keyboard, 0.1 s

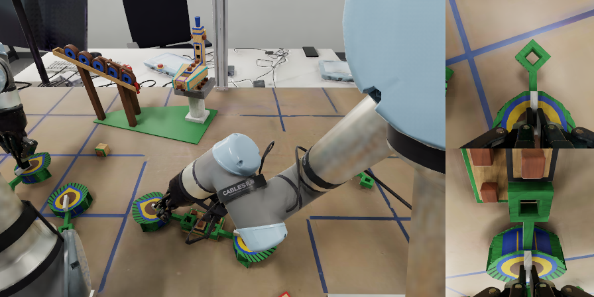R -159 522 371, -61 76 20, -32 0 -95, 7. L -570 504 502, -8 97 -24, -94 1 33, 7. Camera 587, 0 67 75, 100 1 0

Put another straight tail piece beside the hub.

R> f1 x6 L> x7
